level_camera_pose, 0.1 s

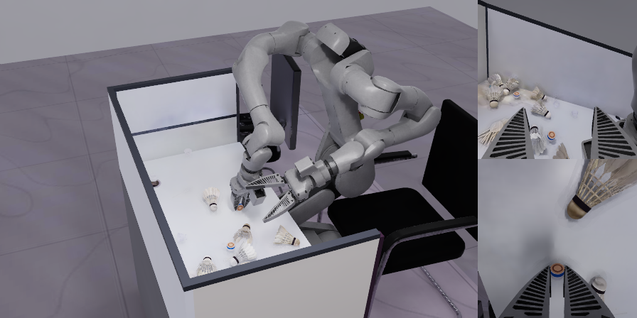R 2 1208 1474, -17 93 33, -89 0 -45, 24. L 56 1034 1272, -90 33 -29, -39 -31 87, 118. Camera 1231, 0 56 83, 100 0 0
R501802618483593533411500455024 L514758568410533471461469587118

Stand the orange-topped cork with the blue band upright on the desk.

R500802618483593532411500455020
